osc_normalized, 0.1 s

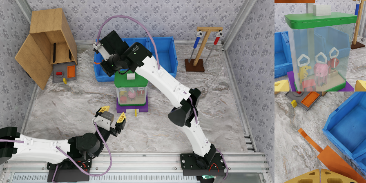R 346 127 287, 42 50 -75, 76 -65 -1, 0. L 168 88 204, 91 -43 0, -43 -91 1, 64. Camera -153 -5 943, 49 0 -87, 0 -100 0

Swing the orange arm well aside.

[-0.054, 0.004, 0.040, 0.038, -0.023, 0.074, 0.15, 0.000, 0.000, 0.000, 0.000, 0.000, 0.000, -0.36]
